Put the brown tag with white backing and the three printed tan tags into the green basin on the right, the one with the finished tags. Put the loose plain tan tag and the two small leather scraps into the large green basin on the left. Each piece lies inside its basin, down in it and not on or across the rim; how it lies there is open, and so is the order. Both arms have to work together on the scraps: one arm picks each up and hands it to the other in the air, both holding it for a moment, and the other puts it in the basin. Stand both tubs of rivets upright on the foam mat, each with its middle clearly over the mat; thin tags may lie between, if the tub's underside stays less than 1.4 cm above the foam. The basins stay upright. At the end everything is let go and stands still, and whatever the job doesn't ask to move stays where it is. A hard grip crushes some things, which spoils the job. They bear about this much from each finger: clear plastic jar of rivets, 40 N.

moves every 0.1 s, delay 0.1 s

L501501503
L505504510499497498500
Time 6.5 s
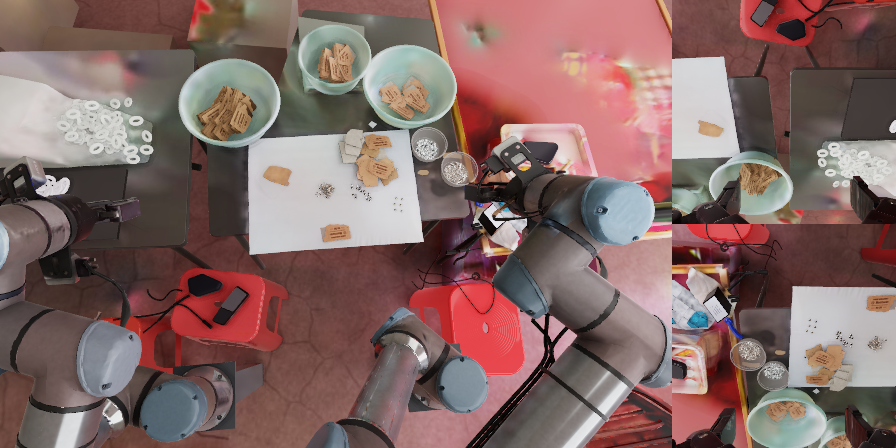C572 R583670325496587549400500491088 L405668312497587550400501493088

L512508521497494496500
L520515535495490493500
L529522549493486490500
L537531563491482488500
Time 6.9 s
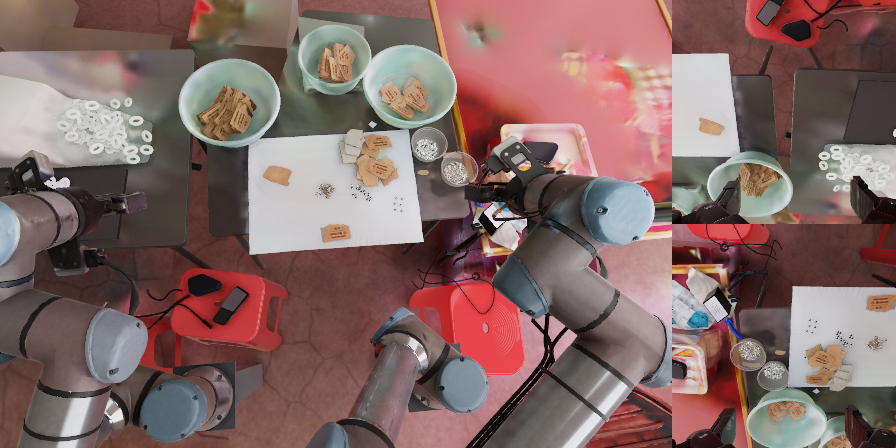C572 R583670325496587549400500491088 L408671317498588547401504488088

L546542574490478487500
L553554582488474486500
L561567588487471486500
L549555569489477489500
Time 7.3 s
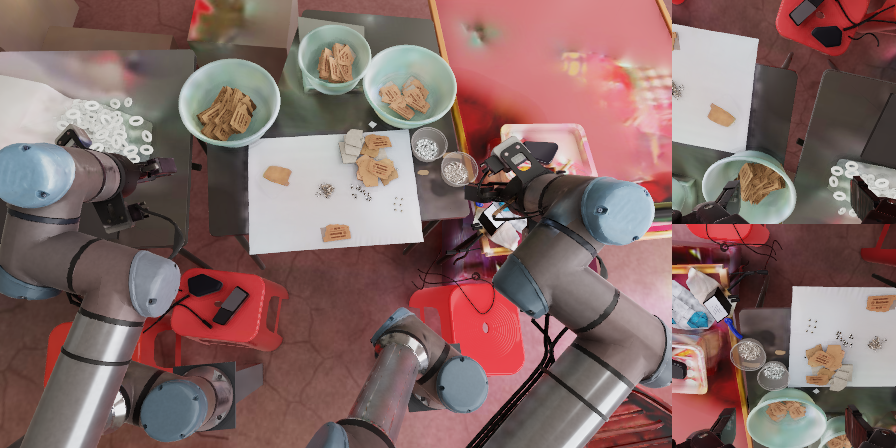C572 R583670325496587549400500491088 L418681335500592539406513468088

L553565570488475489500
L557577570487473489500
L564594573486469489500
L552578558489475492500
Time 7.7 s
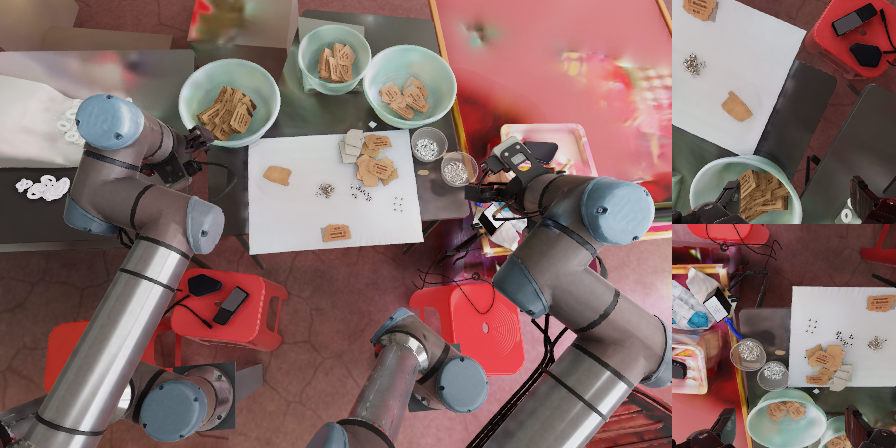C572 R583670325496587549400500491088 L431698353501596529417517447088

L555589556488473493500
L557599552487471494500
L545580540490477495500
L548592539489475496500
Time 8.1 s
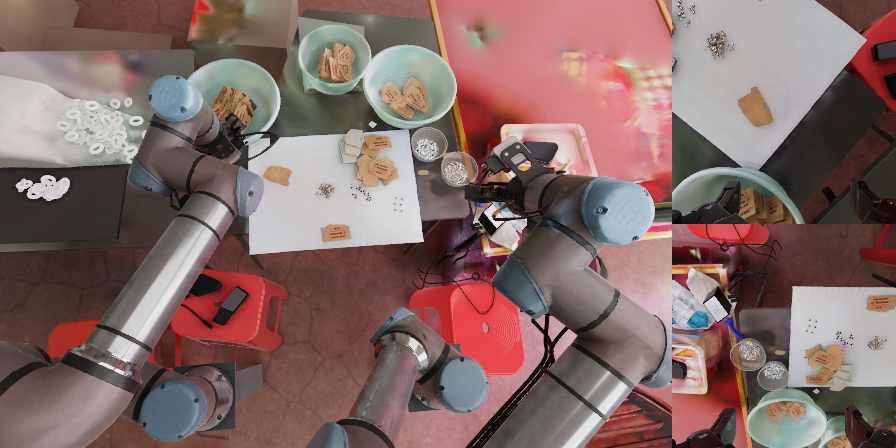C572 R583670325496587549400500491088 L444720366501598519432515428088

L549600535488474497500
L551610532488472497500
L540588523490478498500
L538589519491478499500
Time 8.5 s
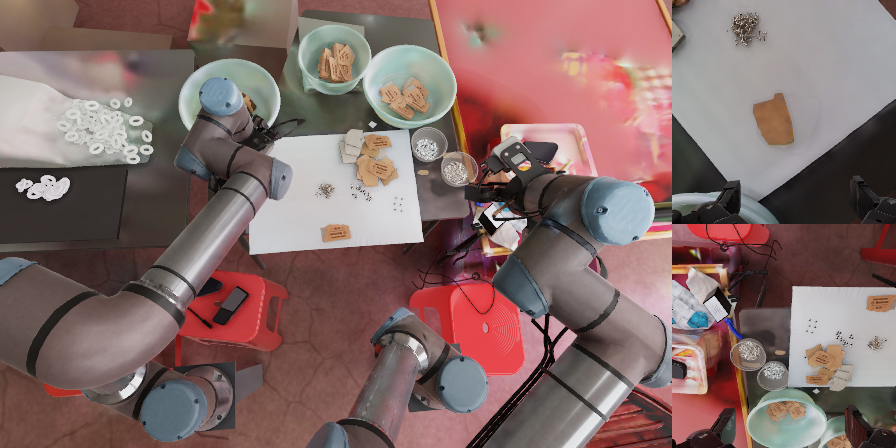C572 R583670325496587549400500491088 L456743374501599510450509414088

L535585514491479499500
L532582511492480500500
L528574508493483500500
L521557505494487500500
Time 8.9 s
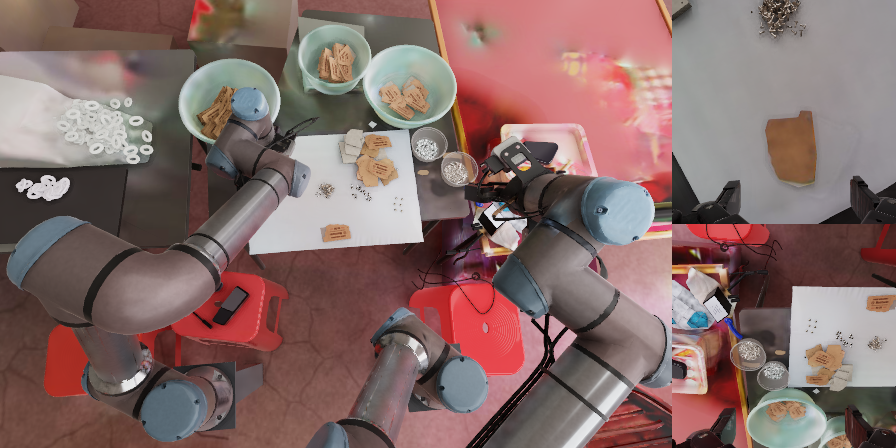C572 R583670325496587549400500491088 L463763377500600503465503406088

L514538503496492500500
L509522501498495500500
L505511501
L503505501
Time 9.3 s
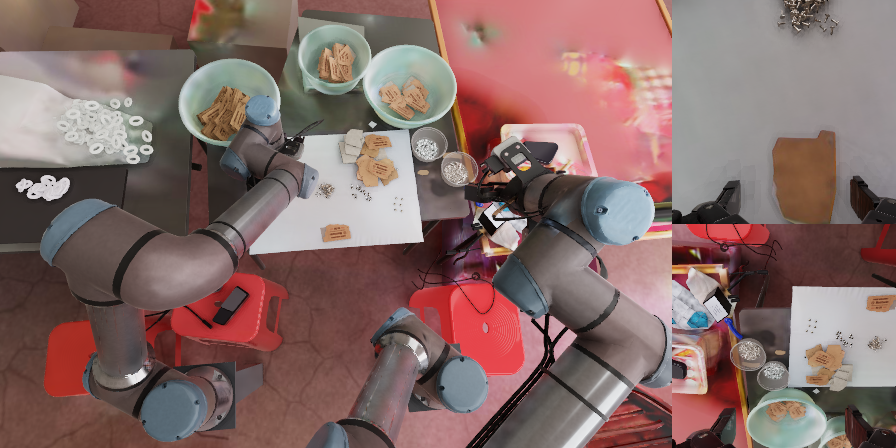C572 R583670325496587549400500491088 L466772378500600500472500404088

L502503501
L502501501
L501501501
hold
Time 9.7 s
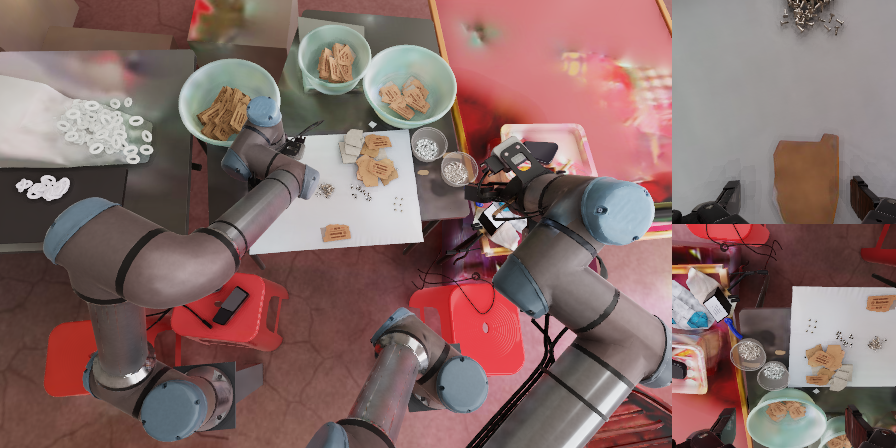C572 R583670325496587549400500491088 L467773378500600500472500404088

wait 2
L500500499500500500483
L500501498500501500483
L500501497500501500483
L499502496
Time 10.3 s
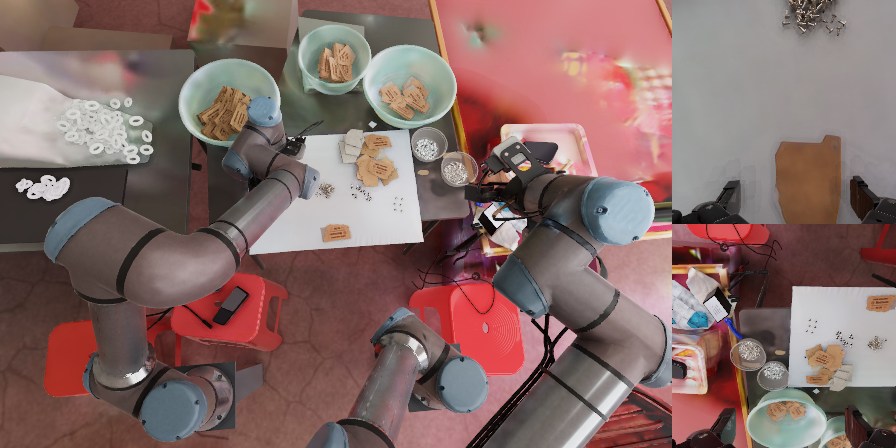C572 R583670325496587549400500491088 L467773378500600500472500404073

L499502495
L499502496
L499501496
L499501496
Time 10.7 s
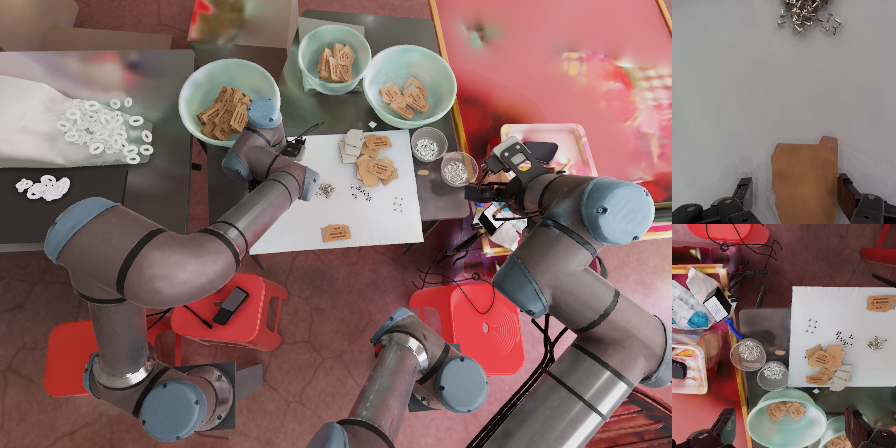C572 R583671325496587549400500491088 L467774377500600500471500404071

L499501496
L499501496
L499501496
L499501496500501500500
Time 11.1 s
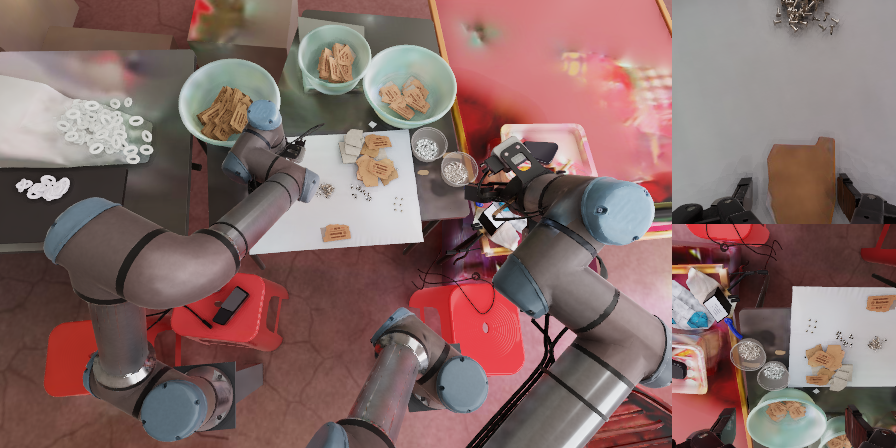C572 R583671325496587549400500491088 L467774376500600500471500404071

L499501496
L499501496
L499501497
L499502498
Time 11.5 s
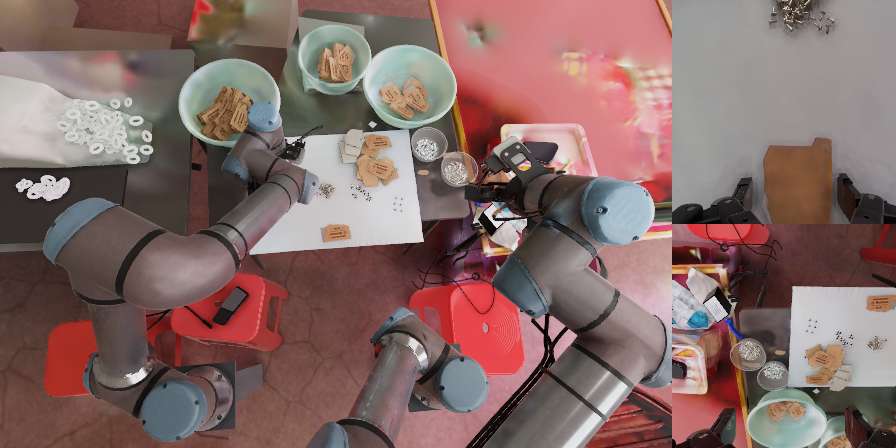C572 R583671325496587549400500491088 L467775376500600500471500404071

L499502498
L500503499
L500503499
L500504499
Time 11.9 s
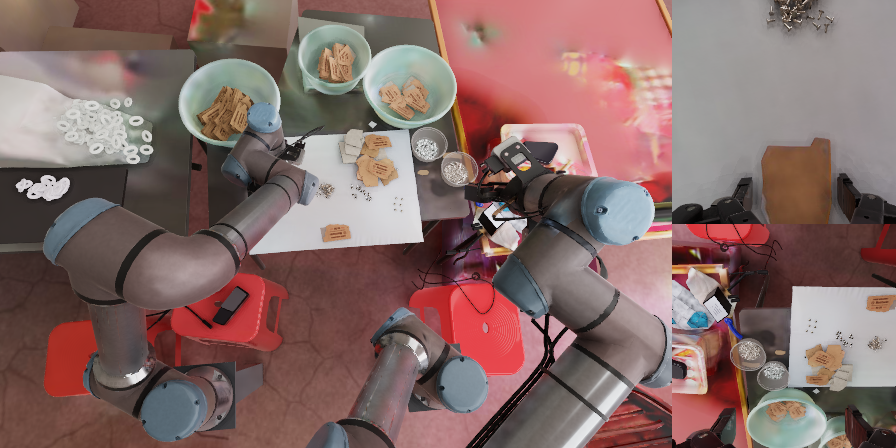C572 R583671325496587549400500491088 L467775376500600500471500404071

L499505499
L499505499
L499505499
L499505498
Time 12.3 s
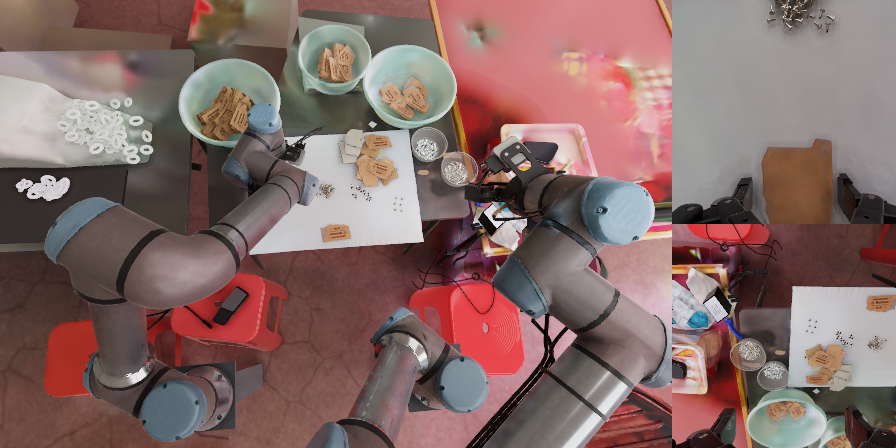C572 R583671325496587549400500491088 L467776376500600500471500404071

L500500500
L500500500
L500499500
L500498500
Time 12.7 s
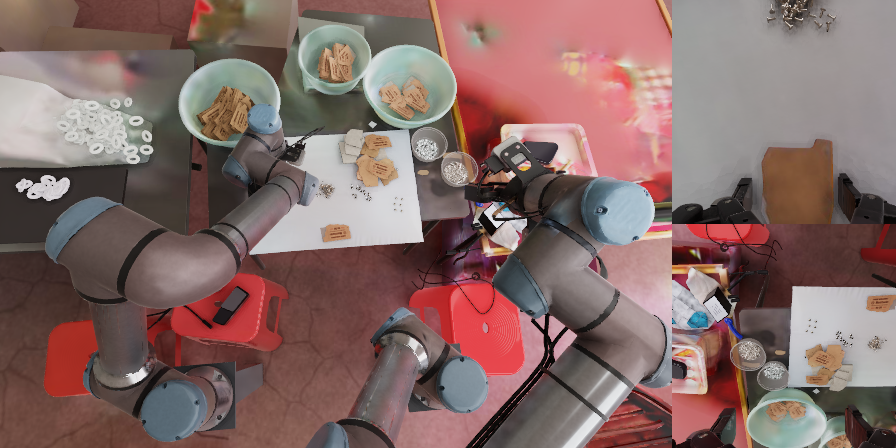C572 R583671325496587549400500491088 L467776376500600500471500404071

hold
hold
hold
hold
L500500500500500500476
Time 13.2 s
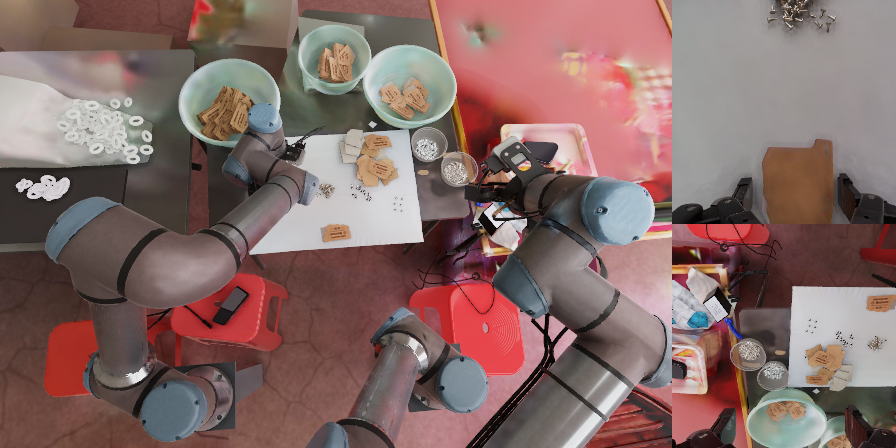C572 R583671325496587549400500491088 L467776376500600500471500404071

L500501500500500500476
L500501500500500500476
hold
L499503498500500500490
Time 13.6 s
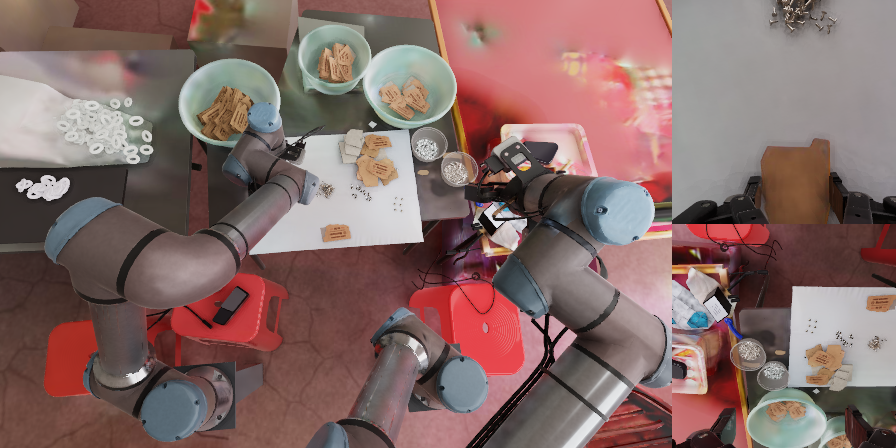C572 R583671325496587549400500491088 L467775376500600500471500404057

L499503498500500500490
L498486500500500500490
L497469501
L488450510500499502490
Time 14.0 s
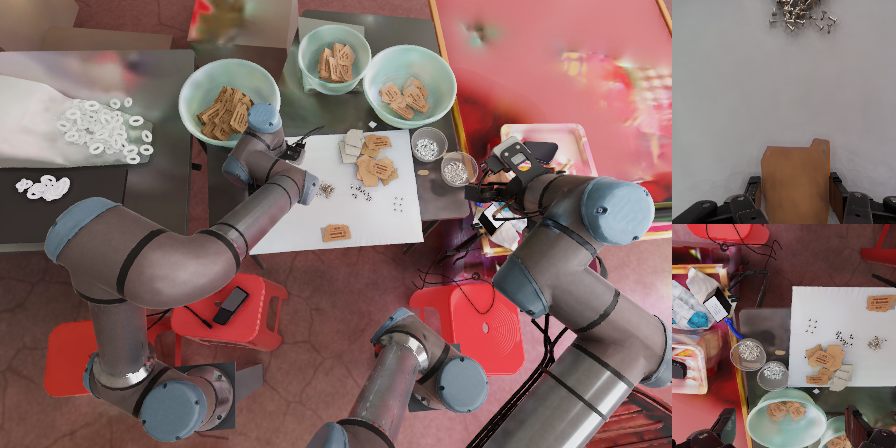C572 R583671325496587549400500491088 L467774376500600500471500404057

L481435522501498504490
L470430532502497507490
L463429540502496508490
L469446533502497507490
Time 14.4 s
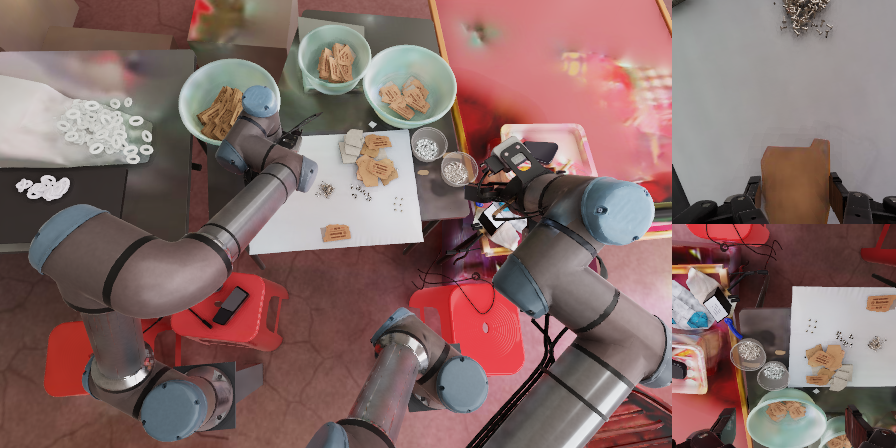C572 R583671325496587549400500491088 L462759381496600501472500404057

L466446536502497507490
L464445538502496508490
L461442541502496509490
L459441543502496509490
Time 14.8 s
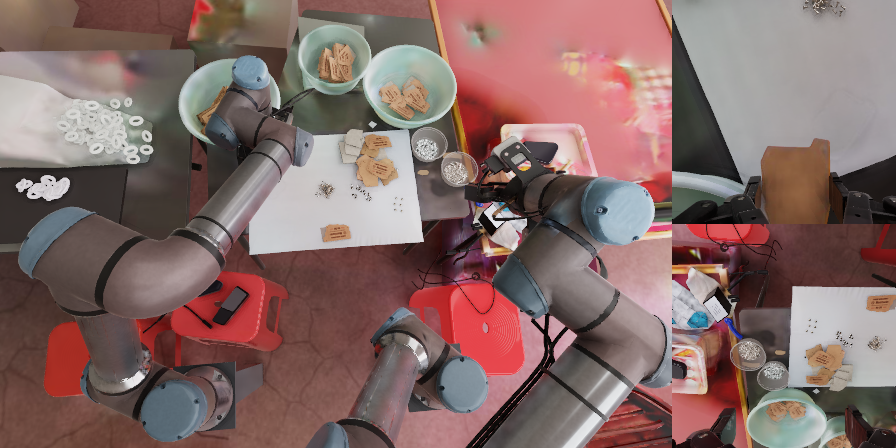C572 R583671325496587549400500491088 L454746390490599502475500403057

L465450537502496508490
L471459530501497506490
L480473520501498504490
L487484512500499503490
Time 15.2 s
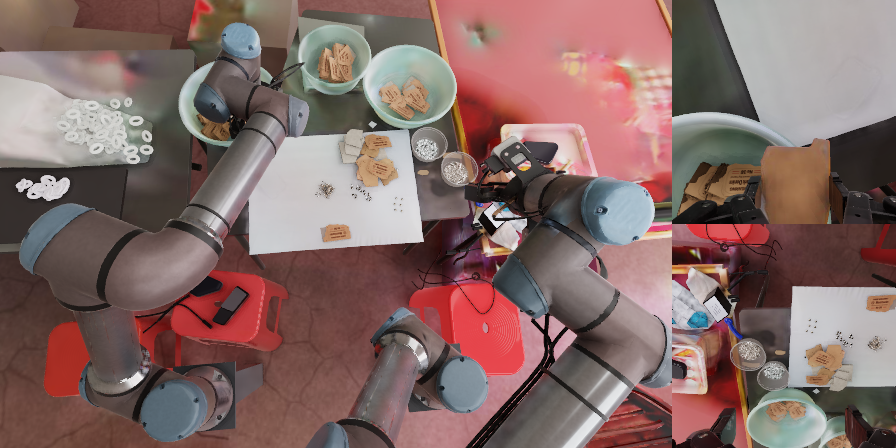C572 R583671325496587549400500491088 L446734399484599503478500403057

L492492507
L496497503
L497500502
L498501501
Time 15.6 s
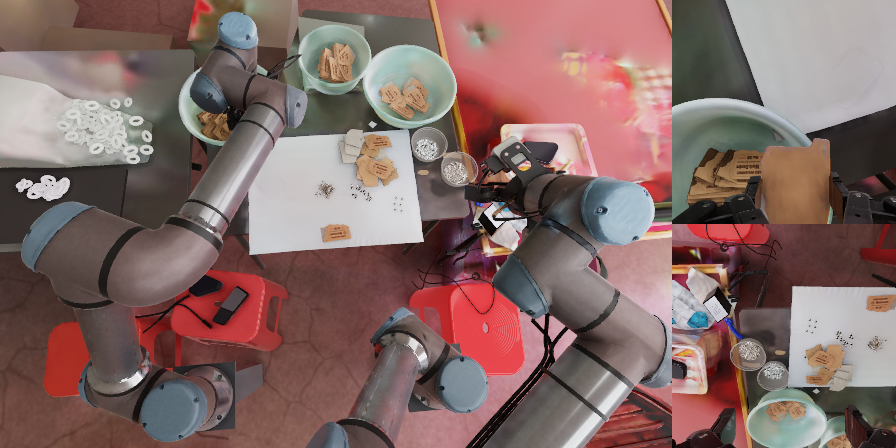C572 R583671325496587549400500491088 L445732400483598503478499402057

L498501501
hold
hold
hold
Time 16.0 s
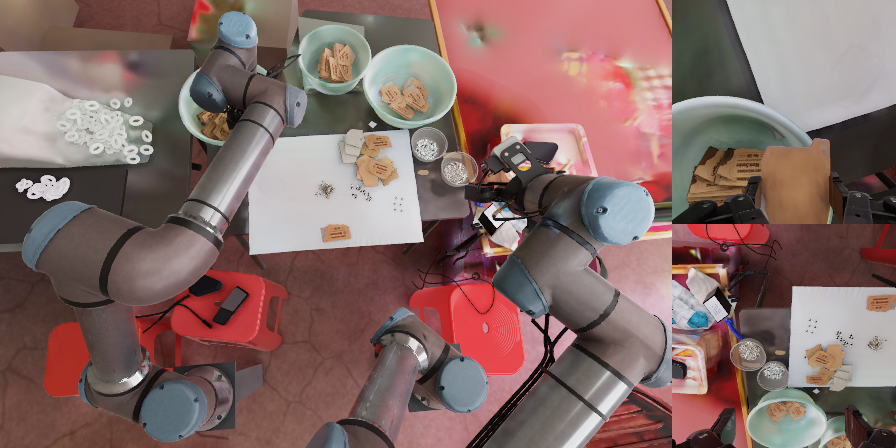C572 R583671325496587549400500491088 L444732400482598503478499402057

hold
L501510508501499501490
L502535529501497505490
L502570555502495509490
L501602573503494513490
L502589562503495511490
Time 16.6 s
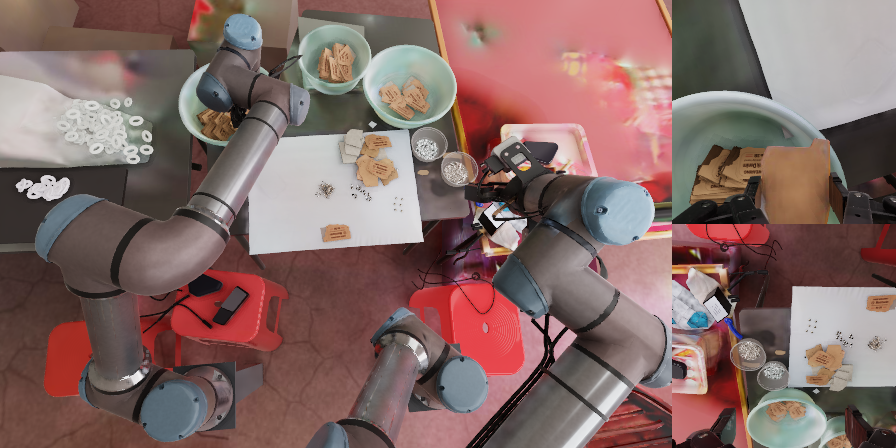C572 R583671325496587549400500491088 L444742409478597503481499402057

L500597560503495512490
L499582546503496510490
L500560533502497507490
L500539520501498505490
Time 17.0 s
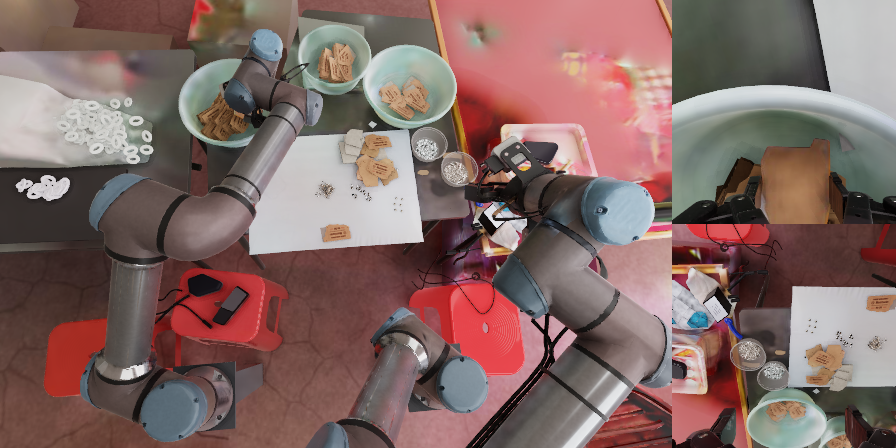C572 R583671325496587549400500491088 L444764422468595504485499401057

L501521511
L501510505
L501505502
L502502501
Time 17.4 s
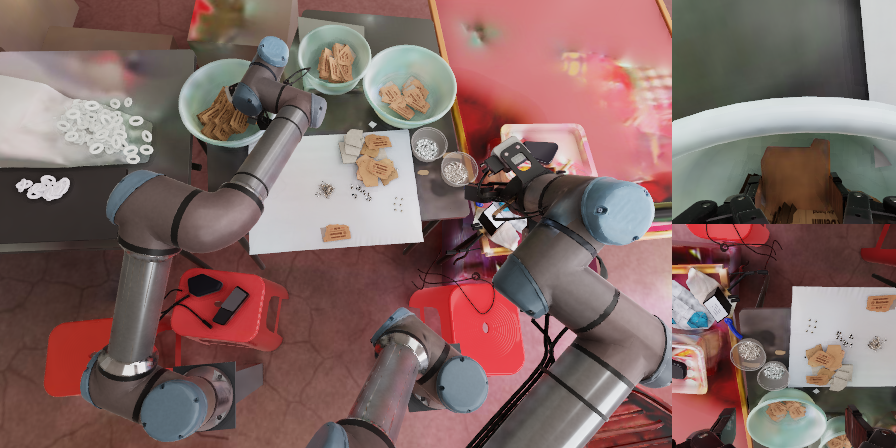C572 R583671325496587549400500491088 L444769425466594504486500401057

hold
hold
hold
hold
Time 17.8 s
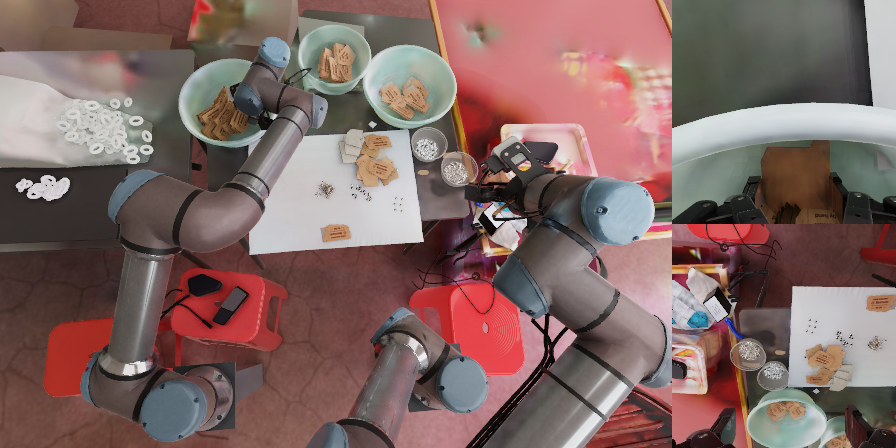C572 R583671325496587549400500491088 L444769425466594504486499401057

L500499499500500500514
L499499499500500500511
L499499499500500500511
L499499500500500500511
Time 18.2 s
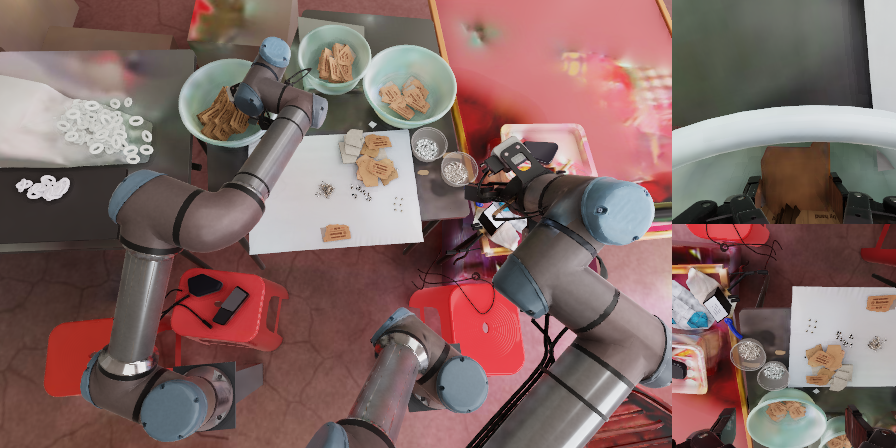C572 R583671325496587549400500491088 L444770425466594504486499401065

L499482500
L500466500
L496444499500501499460
L492426497501501499460
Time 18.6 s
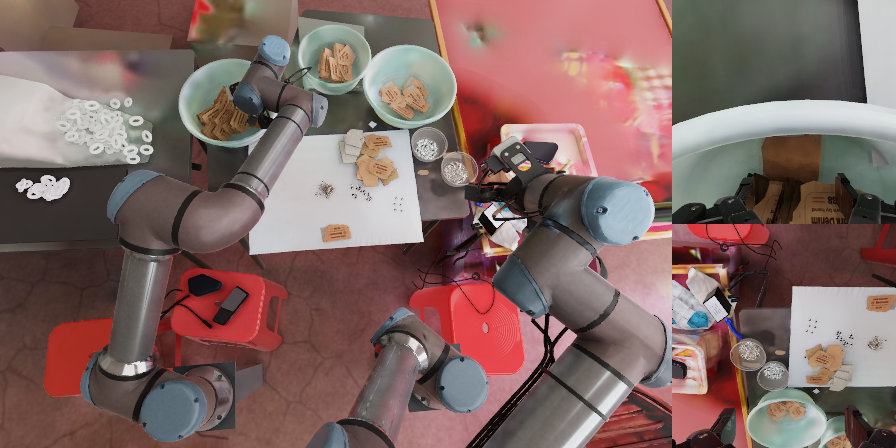C572 R583671325496587549400500491088 L444765425466594504486499401068

L480421492502508495460
L468421487503515491490
L457425481504521487472
L448431477504525485487
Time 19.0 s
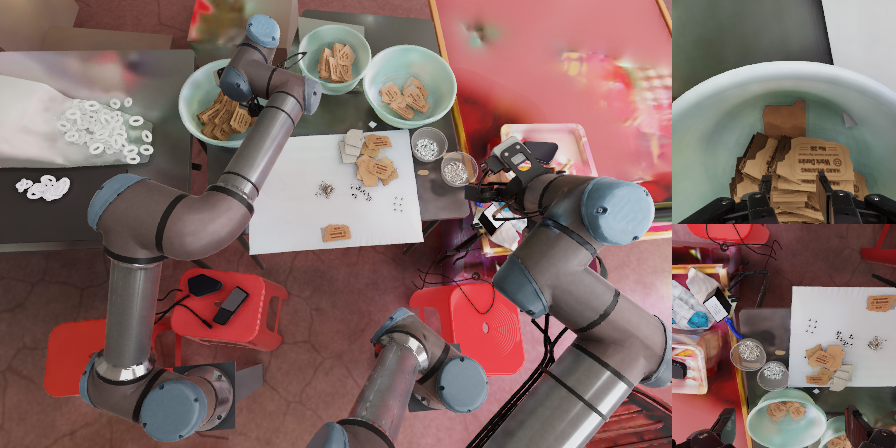C572 R583671325496587549400500491088 L439746423471595508478502402028

L444434474505527484500
L456451480504521487500
L454452479504522487500
L453451479504523487500
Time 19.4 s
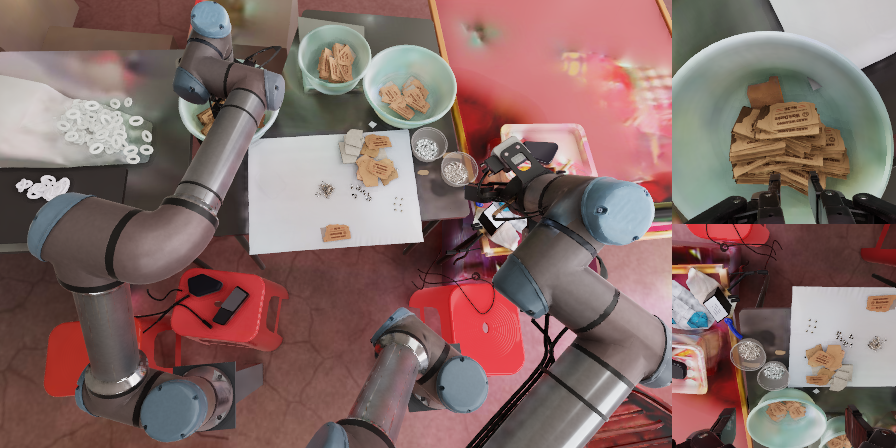C572 R583671325496587549400500491088 L427732417485598516460509409025

L448446476505525485500
L444441474505527484500
L441439473505528483500
L442439473505528483500
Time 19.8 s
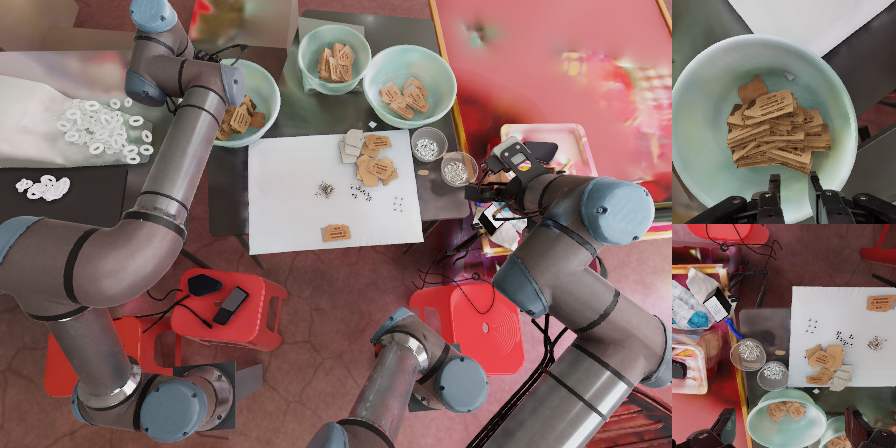C572 R583671325496587549400500491088 L415719412502598521443518420025

L443440473505527484500
L454450479505522487500
L464460484504517490500
L477474490503511493500
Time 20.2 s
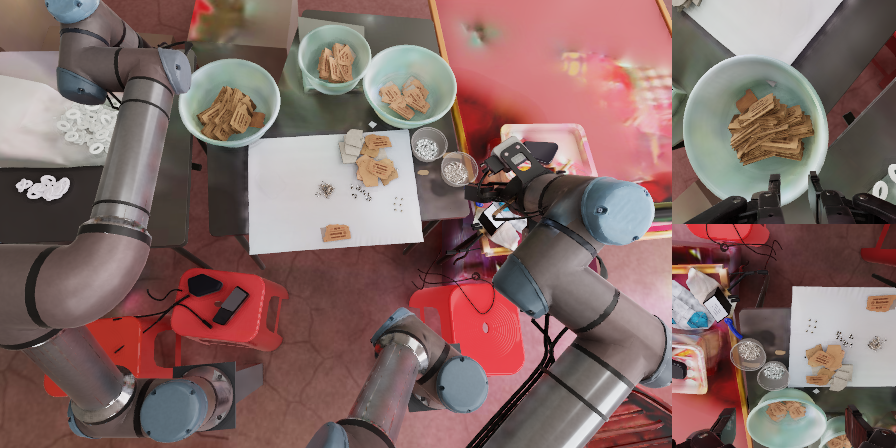C572 R583671325496587549400500491088 L402706406518596522431528434025

L486485494502507496500
L493492497501504498500
L496495499
L498497500
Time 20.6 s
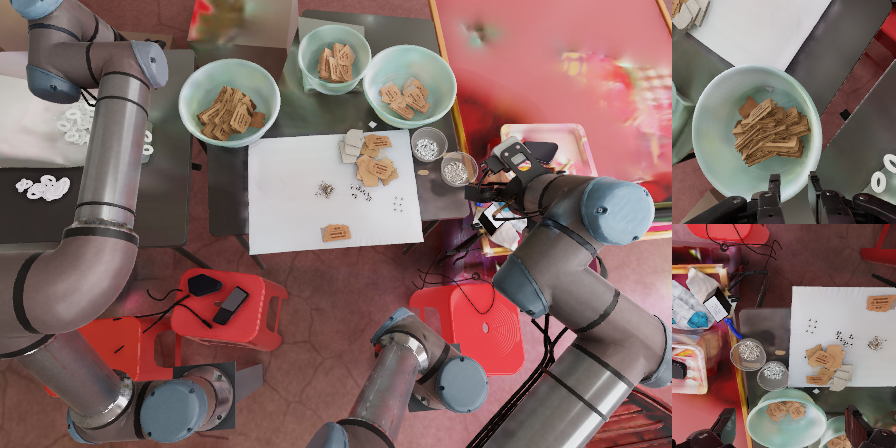C572 R583671325496587549400500491088 L399703404523595522428532438025

L499498500
hold
hold
hold
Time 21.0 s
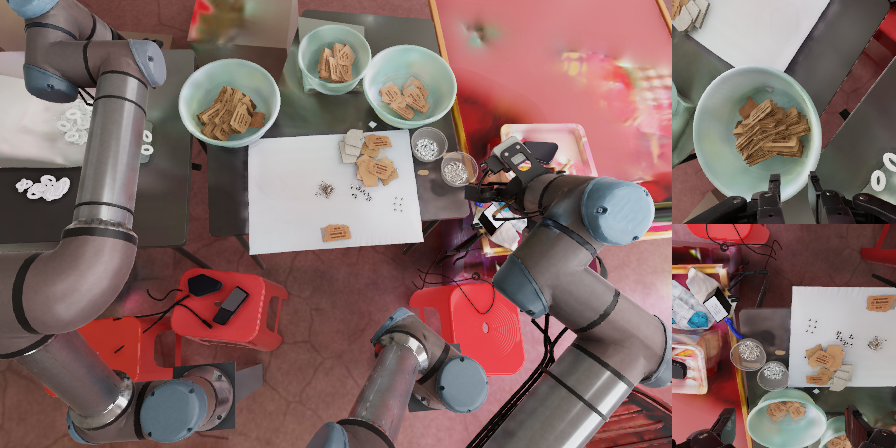C572 R583671325496587549400500491088 L399702404523595522428532439025

hold
R500501501
R499502502499501501500
R499506505499503502500
R497510508498505504500
R496514511497507506500
R494519515496509508500
R492524518494511509500
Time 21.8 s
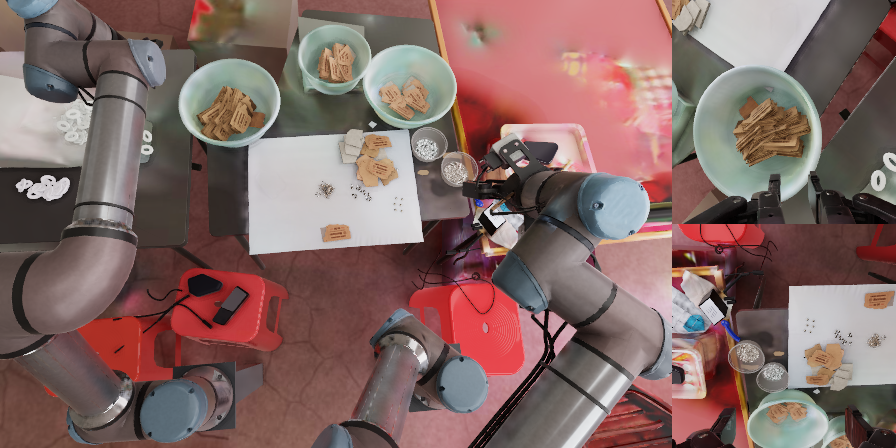C572 R582673327495588547400496495088 L399702404523595522428532439025

R489528521493513510500
R486533524492515511500
R483538526491516512500
R479542527490518513500
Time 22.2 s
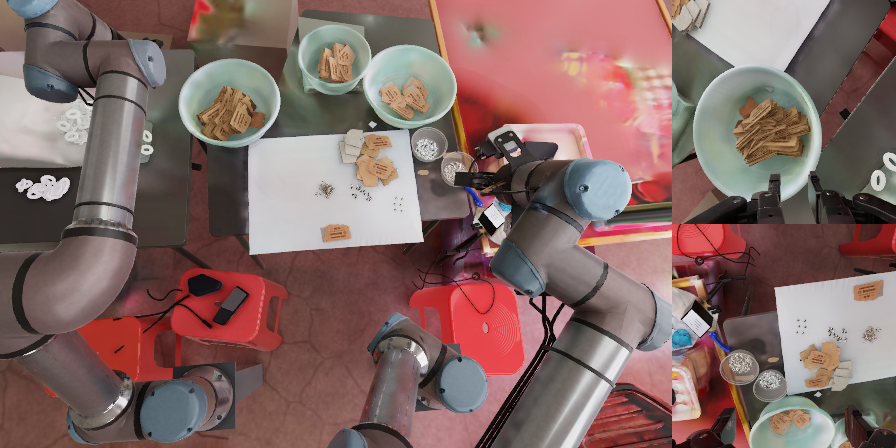C572 R580680332492590543401488507088 L399702404523595522428532439025

R475547528489520513500
R470551528488521513500
R466555528488523512500
R461559527487524511500
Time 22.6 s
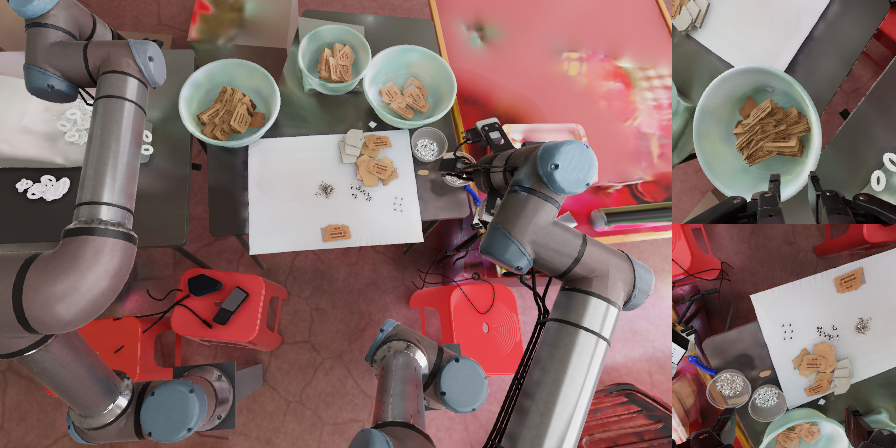C572 R574691339488593536406478525088 L399702404523595522428532439025

R457562525486525510500
R452565522486525510500
R449568519485526509500
R445570515485527507500
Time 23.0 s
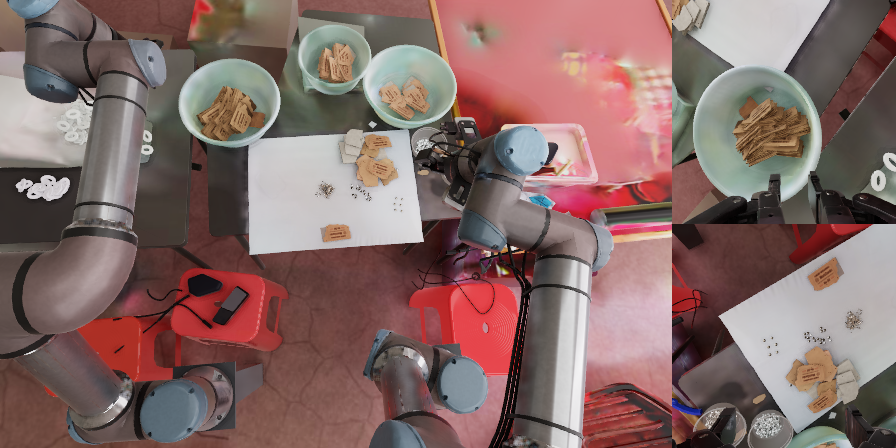C572 R563706345487595528415475546088 L399702404523595522428532439025

R443572511485527506500
R440573506486527504500
R439573501486527503500
R438573496487527502500
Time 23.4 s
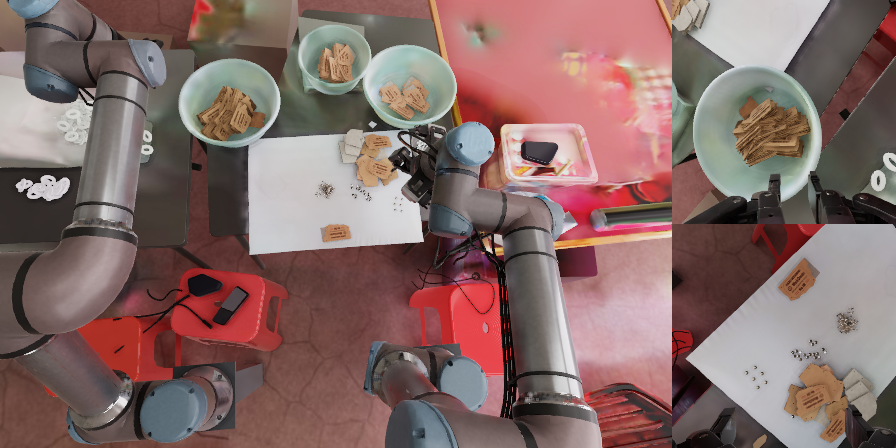C572 R549723347487597518429478567088 L399702404523595522428532439025

R439573492487527501500
R440571487488527500500
R442570483489526499500
R444567480490525498500
